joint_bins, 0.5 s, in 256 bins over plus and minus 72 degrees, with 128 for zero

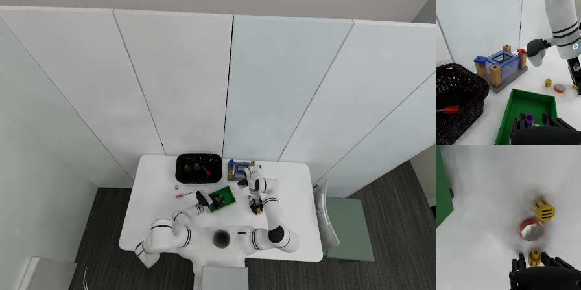R joints 81 110 -38 28 -23 71 -10, 233 -241 17, -42 -24 -87, 50 -86 0, 31. L joints 11 -108 -44 -107 -26 30 197, 279 9 97, 52 -60 -61, -76 -65 0, 29. Camera -141 22 1462, 50 1 -86, 3 -100 1

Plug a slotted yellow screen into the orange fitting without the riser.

135 121 130 140 129 127 130 127 136 138 131 120 126 123 129 117
